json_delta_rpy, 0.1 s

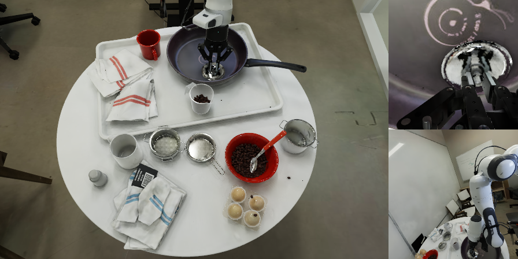R 534 94 37, 35 -3 -94, 10 100 0, 16. Camera 1179 8 769, -46 1 -89, 1 100 1

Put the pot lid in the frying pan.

{"arm": {"grip": 0.00}}
